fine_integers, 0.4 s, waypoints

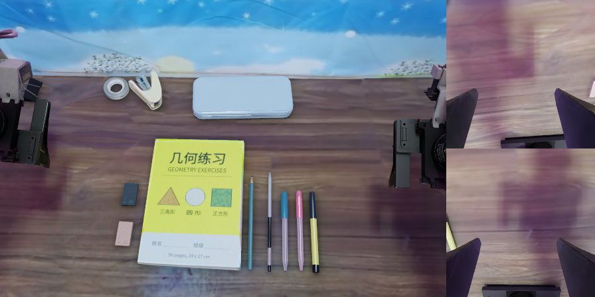R 276 -306 127, 32 0 -95, 0 -100 0, 87. L 284 352 121, 29 -5 -96, -7 -100 3, 86. Camera 38 -1 725, 42 2 -91, 6 -100 0
27580,-30567,12729,-30957,-4,-5161,8675,28406,35246,12120,30669,-946,4550,8635

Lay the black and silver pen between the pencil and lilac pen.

27574,-30579,12720,-30956,-7,-5159,8700,28444,36621,12838,30961,-11,5019,8695
